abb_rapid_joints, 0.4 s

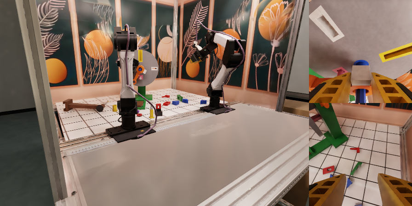R joints -26 48 66 -64 -31 -29, 224 -324 294, 76 19 -62, 24 -97 1, 46. L joints -24 87 51 28 23 -60, 399 55 261, 68 -73 -13, -26 -39 88, 26. Camera -667 608 328, 80 -54 -26, -55 -83 0
T_ROB_R: MoveAbsJ [-25.7,47.8,66.0,-64.1,-31.4,-28.5], vmax, fine, tool0;
T_ROB_R: g_MoveTo 45.6;
T_ROB_L: MoveAbsJ [-24.1,87.2,51.3,28.2,22.8,-60.4], vmax, fine, tool0;
T_ROB_L: g_MoveTo 25.9;

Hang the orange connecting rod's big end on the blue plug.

T_ROB_R: MoveAbsJ [-25.7,47.8,66.0,-64.3,-31.4,-28.5], vmax, fine, tool0;
T_ROB_R: g_MoveTo 46.4;
T_ROB_L: MoveAbsJ [-24.5,89.7,53.7,28.5,21.7,-60.5], vmax, fine, tool0;
T_ROB_L: g_MoveTo 15.4;
